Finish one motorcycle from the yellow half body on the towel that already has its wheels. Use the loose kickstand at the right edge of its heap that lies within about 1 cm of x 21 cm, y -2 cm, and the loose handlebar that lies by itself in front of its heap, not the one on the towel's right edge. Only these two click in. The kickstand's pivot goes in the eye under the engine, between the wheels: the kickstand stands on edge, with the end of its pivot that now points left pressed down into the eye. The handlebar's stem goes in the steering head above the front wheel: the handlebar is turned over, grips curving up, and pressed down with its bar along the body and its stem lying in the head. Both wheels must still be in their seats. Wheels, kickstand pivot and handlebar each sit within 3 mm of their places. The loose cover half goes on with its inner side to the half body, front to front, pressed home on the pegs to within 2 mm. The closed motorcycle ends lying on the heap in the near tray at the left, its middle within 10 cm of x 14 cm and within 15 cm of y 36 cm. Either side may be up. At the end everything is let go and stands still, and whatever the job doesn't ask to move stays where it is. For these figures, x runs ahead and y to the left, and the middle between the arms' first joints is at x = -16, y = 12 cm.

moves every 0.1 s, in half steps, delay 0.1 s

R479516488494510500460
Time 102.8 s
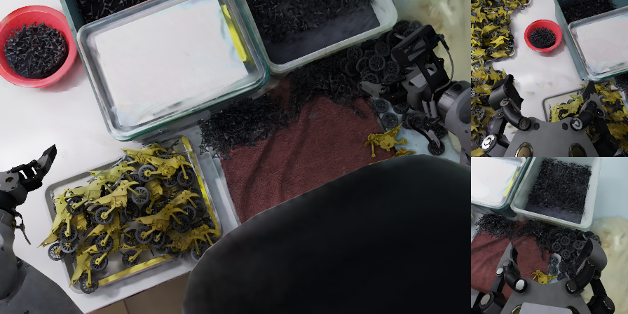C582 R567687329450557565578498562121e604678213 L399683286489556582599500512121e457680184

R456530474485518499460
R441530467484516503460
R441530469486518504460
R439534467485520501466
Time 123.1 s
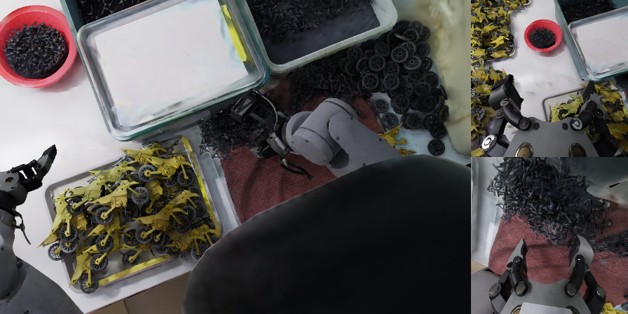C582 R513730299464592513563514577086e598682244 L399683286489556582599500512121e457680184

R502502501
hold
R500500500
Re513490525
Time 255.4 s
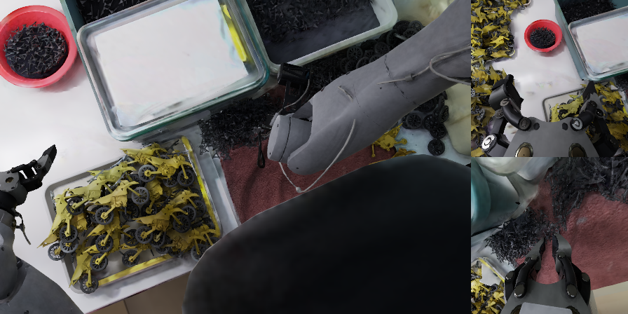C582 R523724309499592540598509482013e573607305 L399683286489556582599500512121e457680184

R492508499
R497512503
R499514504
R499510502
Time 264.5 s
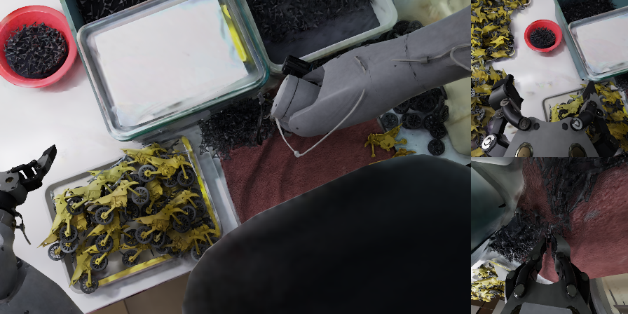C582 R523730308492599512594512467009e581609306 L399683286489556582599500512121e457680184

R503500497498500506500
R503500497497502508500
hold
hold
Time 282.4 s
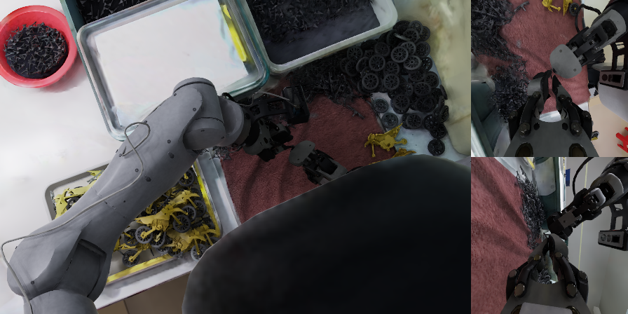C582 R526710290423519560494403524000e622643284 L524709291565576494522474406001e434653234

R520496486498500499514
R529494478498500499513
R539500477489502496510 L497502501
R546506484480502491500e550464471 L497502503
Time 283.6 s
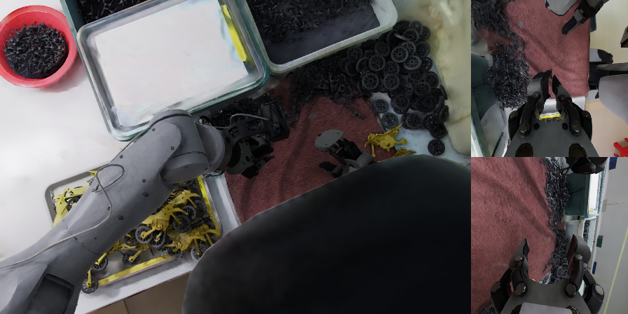C582 R542716290432557546479424562079e640624271 L512709283559580508536482409001e422653221

R529496520484506490500 L467508466505488504499
R544508513474506483500 L456508462510482508499
R530498517482506490500 L463510466506486506499
R536496519485506489500 L468508464504488506499
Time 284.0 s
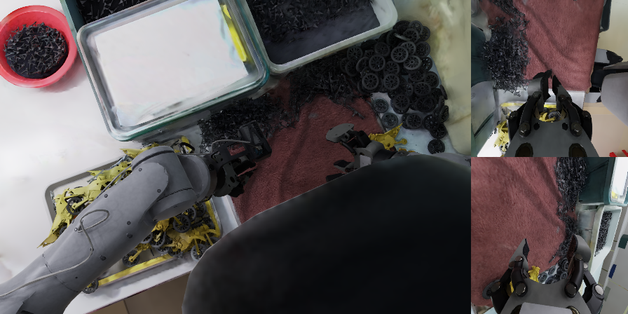C582 R550717294441571539474438574079e646620261 L504711275554582519548489413001e414653208

R553506512477506480500 L457510460508482507499
R539498515486508487500 L467510466504488506499e484498442
R541496516487508487500 L489506482e498506474
R558504509480506478500
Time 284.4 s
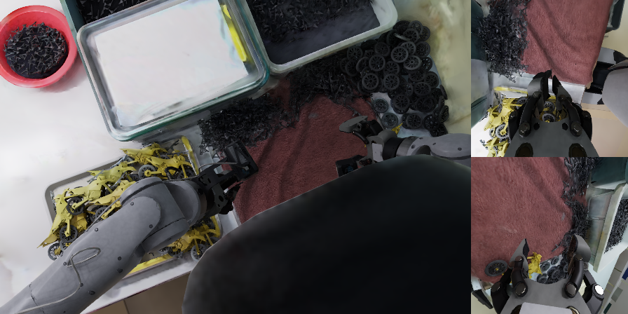C582 R559719296451582530470452583079e648618255 L498712270549583525555493416001e411652200

R546500514487506483500
R545500517488506485500
R550504509485506482500
R552502515487506483500
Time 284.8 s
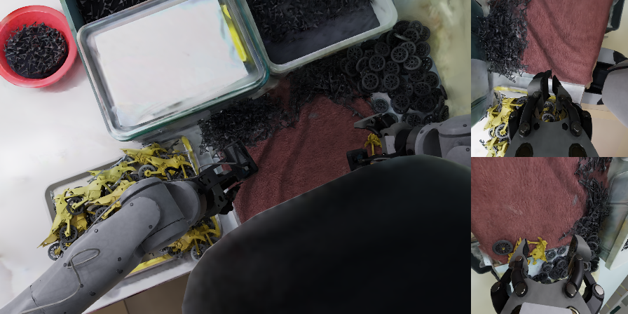C582 R570720298465591522469467589079e649618252 L498712270549583525555493417001e411652199

R527500507492504491500
R525500508494504492500
R525502502492502491500
R525502506492502491500
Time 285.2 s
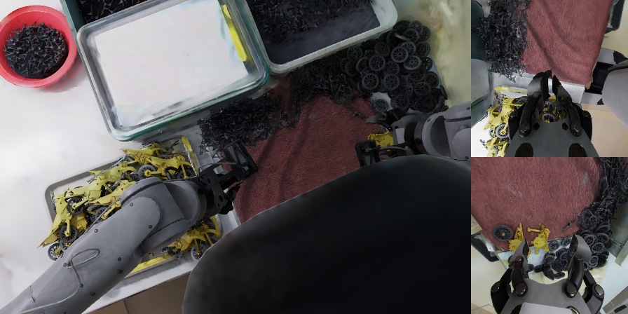C582 R575720299471594517469474591079e649618252 L498712270549583525555493417001e411652199

R520502503494502494500
R514500503496502494500
R513500500496502494500
R511502499
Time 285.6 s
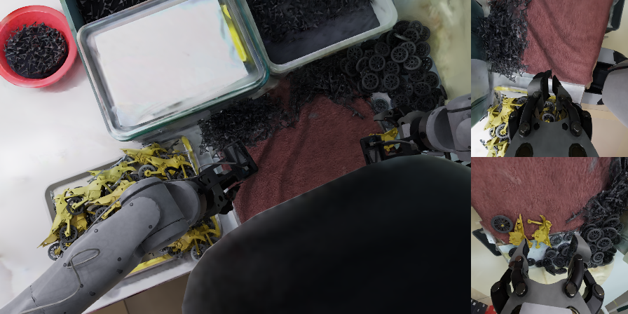C582 R580720300477596514469479593079e649618252 L498712270549583525555493417001e411652199

R510502501497500497500
R513502500495500496500
R510500501497500497500
R504500499
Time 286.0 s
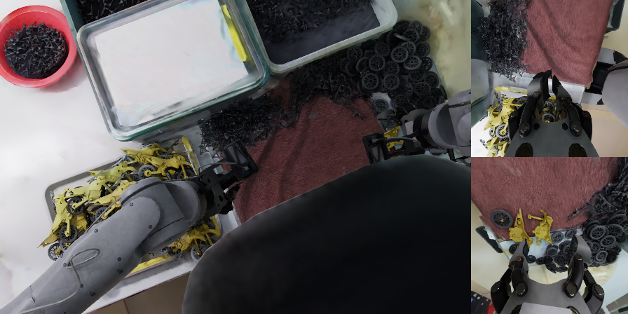C582 R582721301479597512469482593079e649618253 L498712270549583525555493417001e411652199

hold
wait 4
R497522497498498499500
R493544496498494499500
R496548494498494499500
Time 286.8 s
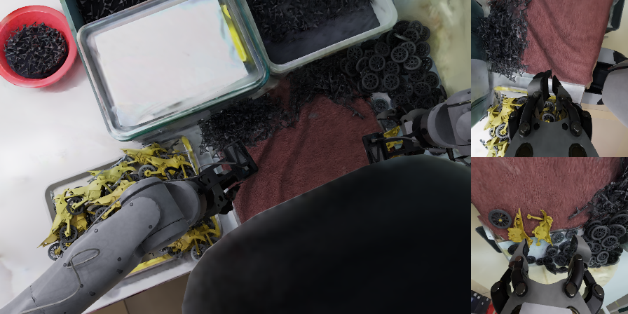C582 R581724301479597511468482593079e648618255 L498712270549583525555493417001e411652199

R498542493
R502528494
R502518494
R502510494
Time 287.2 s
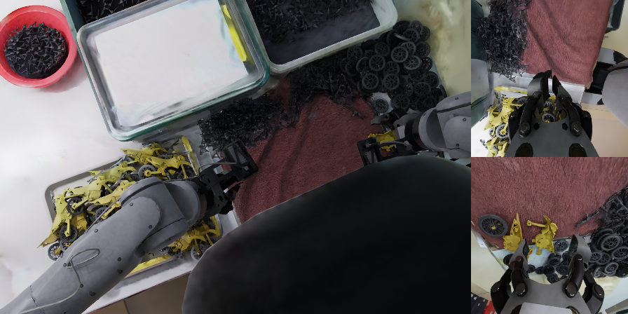C582 R581730300479597510467483593079e646619260 L498712270549583525555493417001e411652199

R503506492
R503494491
R503484491
R506474483492490499495
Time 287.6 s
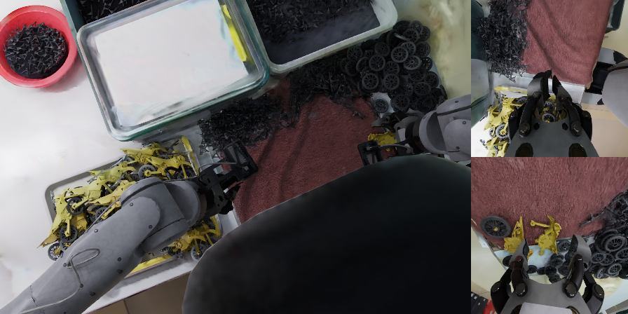C582 R582730298479597510466483593079e647619259 L498712270549583525555493417001e411652199

R510468478484482499495
R513474475479480499490
R515482469477478499490
R511492485488488498490
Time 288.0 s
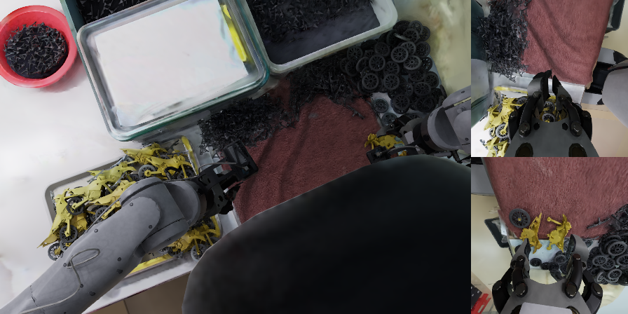C582 R584725292480598494454496589070e648618256 L498712270549583525555493417001e411652199

R508492488490488499490
R512492479484484499490
R511494480484486499490
R506496494492492499490
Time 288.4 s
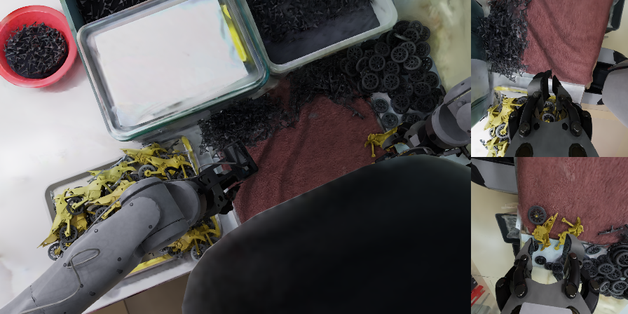C582 R587723287482597481445506583057e647618257 L498712270549583525555493417001e411652199

R504496495494492500492
R506498487492492499495
R510502478491490497500
R510502476489490496500
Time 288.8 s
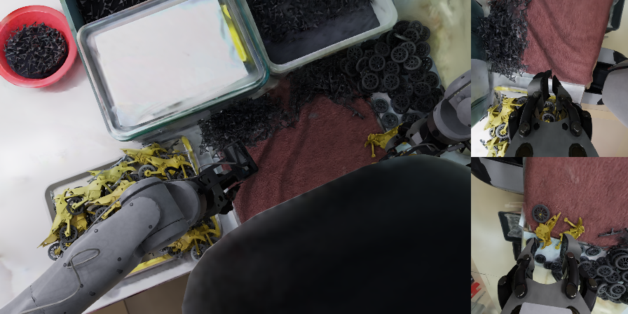C582 R588722286483596476440509580047e646615260 L498712270549583525555493417001e411652199

R508502477488492498500
R508502477486492497500
R512502479487492495500
R510504482491494497500e488486523
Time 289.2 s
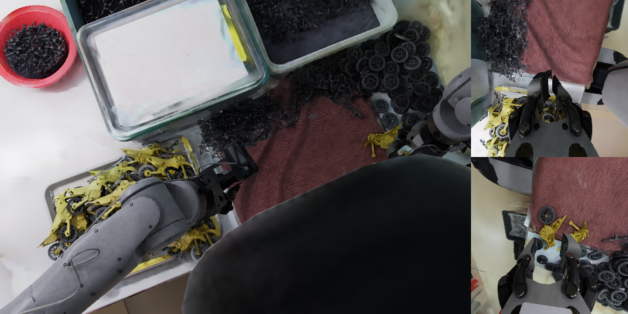C582 R588721284484595472438513577047e645613263 L498712270549583525555493417001e411652199

R507504485492496497500
R506504489
R503502497
hold
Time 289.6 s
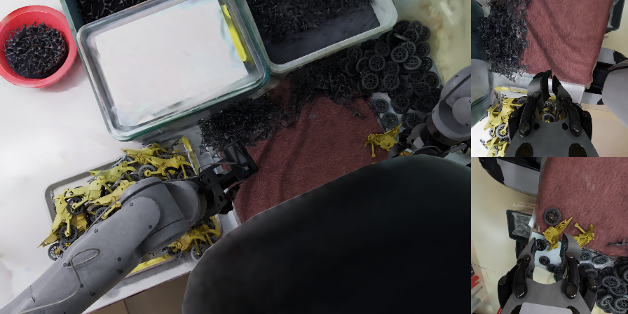C582 R589722282486594468436517575047e644611265 L498712270549583525555493417001e411652199

hold
hold
hold
R501516503500506500500
R503528503499512502500
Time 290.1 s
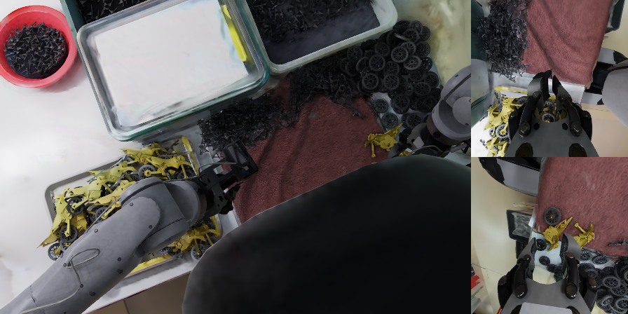C582 R589723283486594468437517576047e644612265 L498712270549583525555493417001e411652199

R503532503499514504500
R504528501499512504500
R502516501499506502500
R499512496
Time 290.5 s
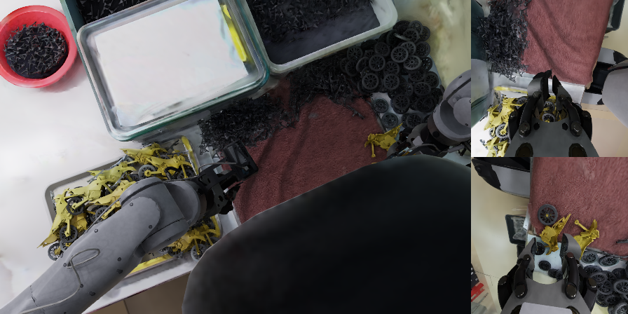C582 R590727284482593469443516580047e644614265 L498712270549583525555493417001e411652199

R499514497
R499516497
R498514499
R498514499
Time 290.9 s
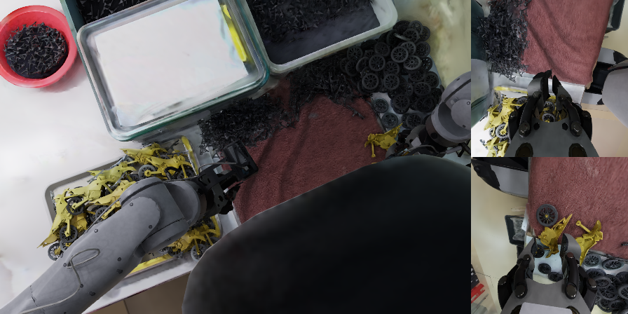C582 R590730284482593469443516580047e644617265 L498712270549583525555493417001e411652199

R498508499
R498504499
R498504499
R498504499
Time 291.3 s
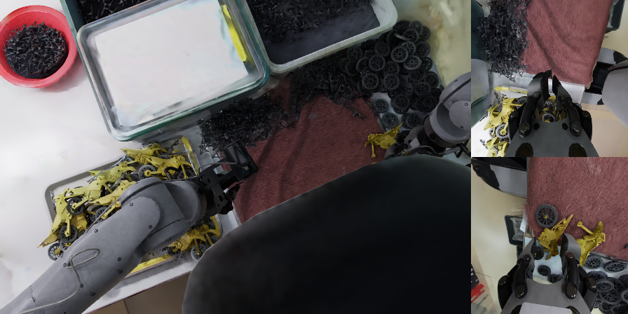C582 R590731284482593469443516580047e644618264 L498712270549583525555493417001e411652199

R498504499
R498504499500500500494
R498504499500500500494
R501504498500500500487
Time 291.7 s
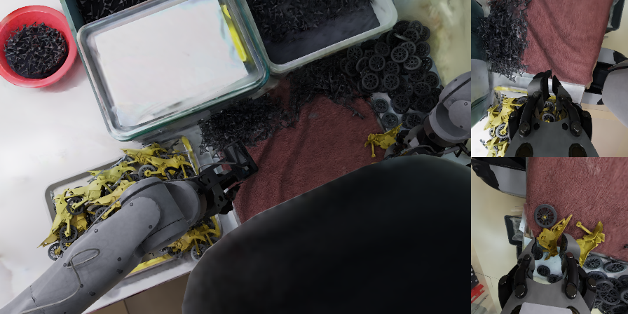C582 R590731284481593469443515581042e644619264 L498712270549583525555493417001e411652199

R501504496500500500487
R501504496500500500487
R501502496500500500494
R501502496500500500494
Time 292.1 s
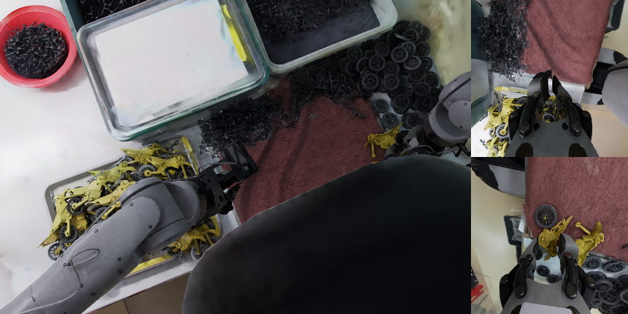C582 R589731284481593469443515581039e644619264 L498712270549583525555493417001e411652199

R501502496500500500494
R501502496499500497504
R501502496
R501504498
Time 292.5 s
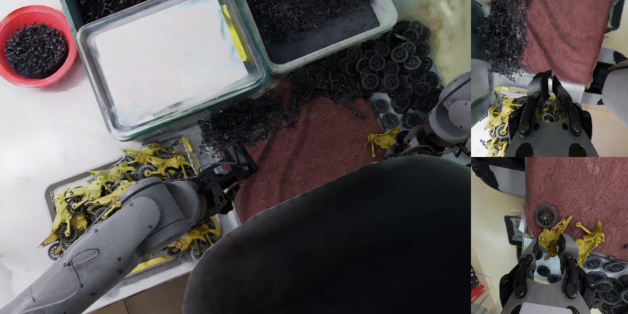C582 R590731284482593469443516581039e644619264 L498712270549583525555493417001e411652199

R501504496
R501502496
R501502498
R501504498
R501504496
R501502496
R501502498
R501504498
R501504496
R498478493500502500500
R497454490
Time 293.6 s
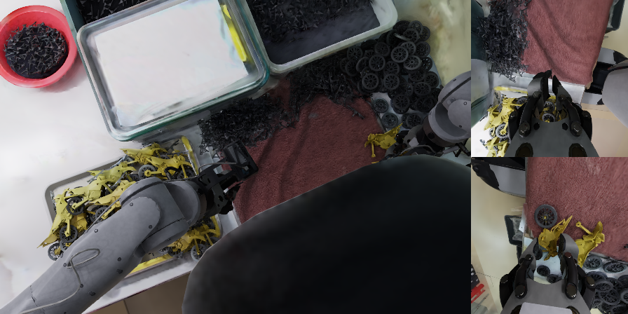C582 R589730283481593469444516581039e644617265 L498712270549583525555493417001e411652199

R472456488500516500500
R447474488501532498500
R430488483500536500500
R425494483500536500500
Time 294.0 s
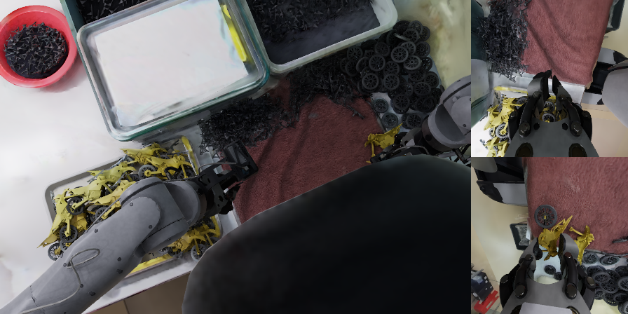C582 R581725281477593473461517591039e644613265 L498712270549583525555493417001e411652199

R421498484499536502500
R417496482499536502500
R417496482501538503500
R415494484501538504500
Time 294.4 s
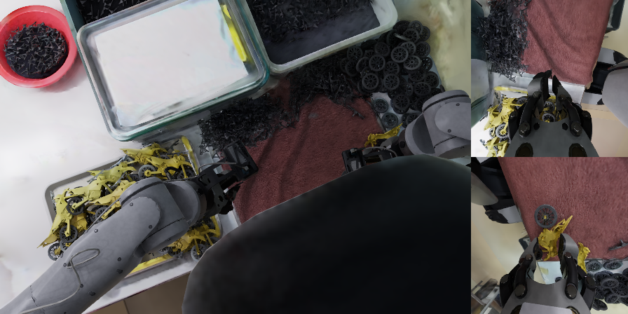C582 R569725279472594480485517597038e644620264 L498712270549583525555493417001e411652199

R418496481499536504500
R417494482499536504500
R415494482499538504500
R413494481499538504500e476576496
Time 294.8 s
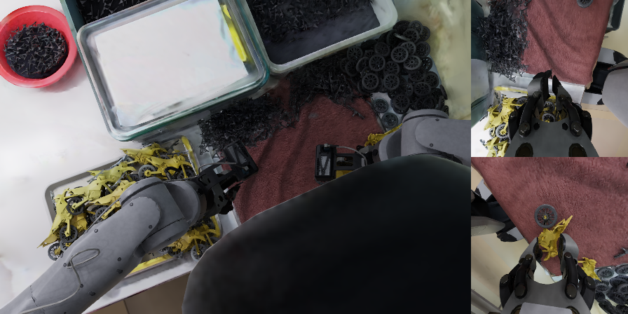C582 R553725276468594490516516597038e642635261 L498712270549583525555493417001e411652199

R414494479499538504500e468576500
R419492483501534504500
R443492487501520504500
R451496488499516504500
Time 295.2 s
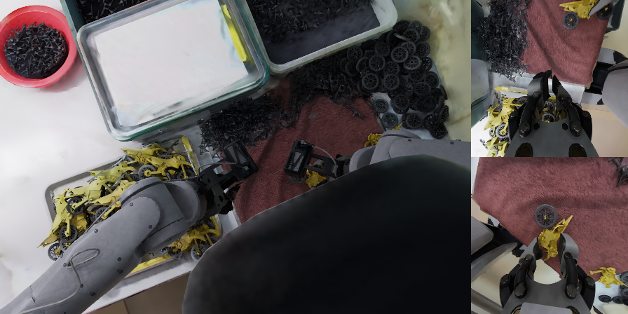C582 R539725272466594497538517591038e637648260 L498712270549583525555493417001e411652199

R458500494499520502500
R456502492499518502500
R465502492499514502500
R478500497499508502500
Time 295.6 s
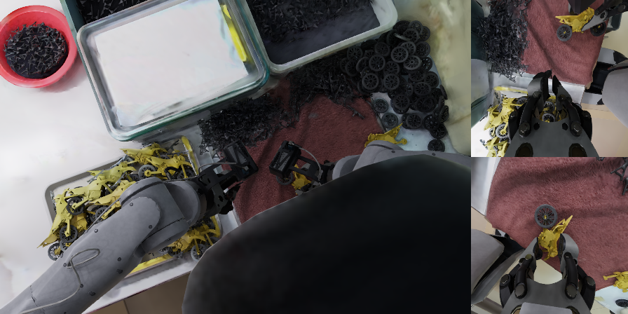C582 R533726271466594502550517585038e632656258 L498712270549583525555493416001e411652199

R490506499
R497512503
R497514503
R497512501
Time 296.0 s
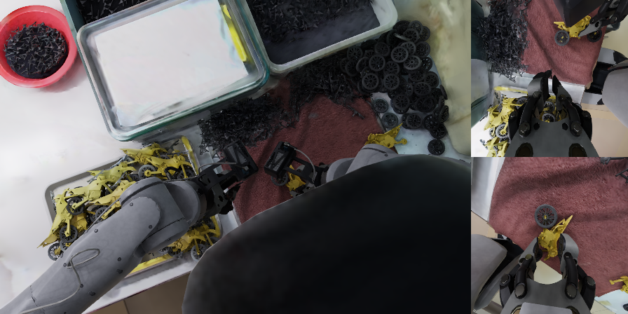C582 R531728271465594502550517585038e630658258 L498712270549583525555493416001e411652199

R497512501e498498506
R497508501e499498508
R501506504
R501508504
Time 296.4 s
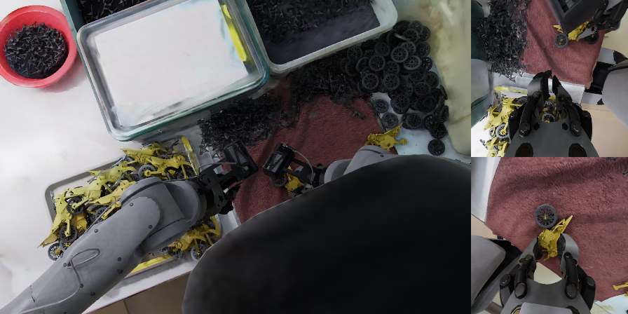C582 R531730271465594502550517585038e630659258 L498712270549583525555493416001e411652199

R501506503
hold
hold
hold
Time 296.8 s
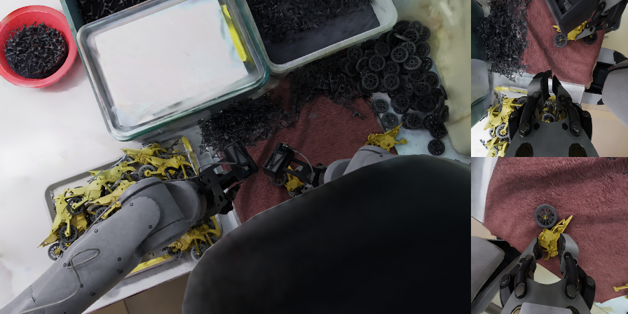C582 R531731271465594502550517585038e630659258 L498712270549583525555493416001e411652199

R499500502500502500514
R499500502500502500512
R500500500500500500508
hold
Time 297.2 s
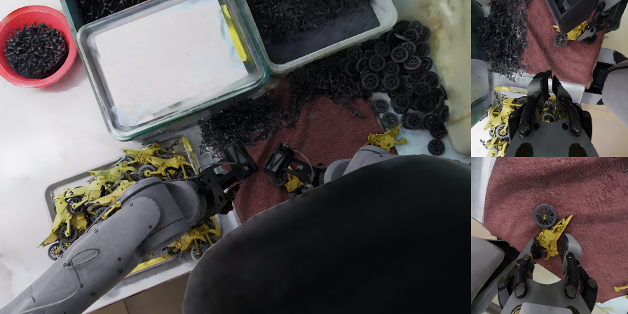C582 R531731271465594502551517584049e630659258 L498712270549583525555493416001e411652199

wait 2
R499476502
R501452503
R521452526507502498494
R541468546510506495494
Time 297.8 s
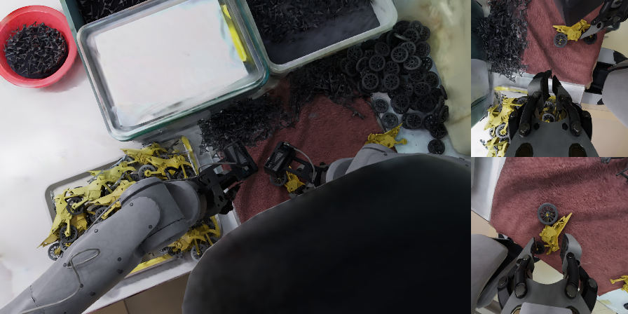C582 R532725272466594503551516584047e632656260 L498712270549583525555493416001e411652199

R548482546511506493492
R548488544511504493495e526446517 L519504494502496501499
R553492548511504493500e526442517 L539508490503492503499
R559492556512506489500 L554510483501494503499
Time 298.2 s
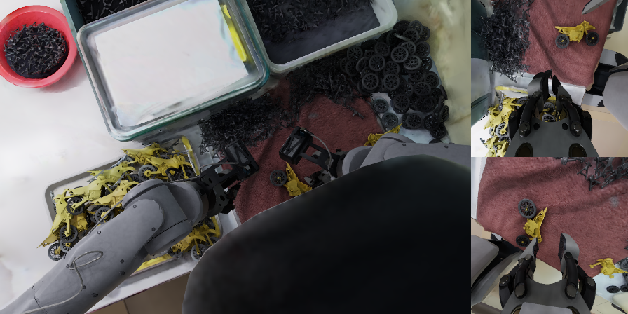C582 R542722281470595511555508583040e637647262 L501713270547584529558496419001e413654200

R560492554512506489500 L554508483501494503499
R559492552511506491500 L552510484501494503499
R559494552511506491500 L553510482501496503499
R560494554511506491500 L552510484501494503499
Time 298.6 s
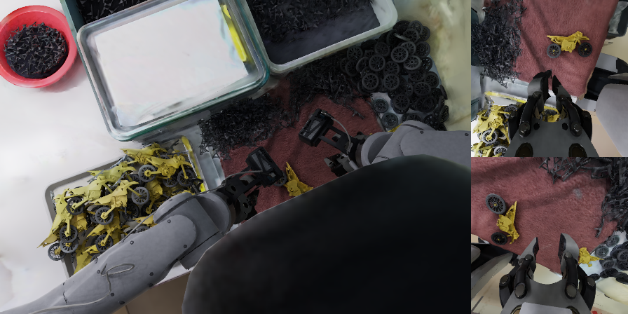C582 R552721290476595518558499581040e640637263 L510715268543584532562498421001e418659202

R560494554511506491500 L552508484501494503499
R562494555512506489500 L553510482501494503499
R555496548510506491500 L546512484501496503499e540530501
R547496541509506492500 L538514488501496503499e535526497
